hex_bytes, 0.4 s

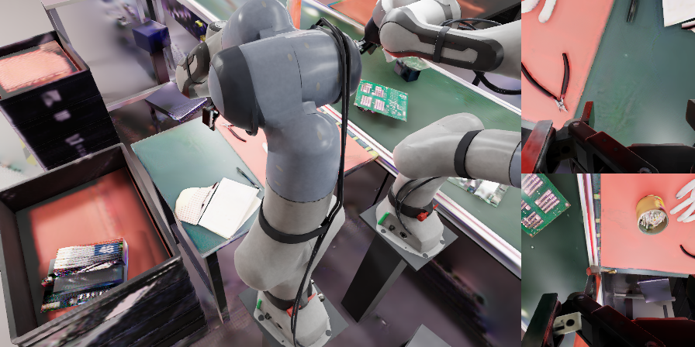R 292 560 930, -18 89 41, -82 9 -56, 88. L -126 741 850, -10 99 11, -58 3 -81, 88. Camera 940, 0 76 65, 100 0 0

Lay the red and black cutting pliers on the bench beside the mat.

82B78E9EE9788D58070007696419A77D78A7755000
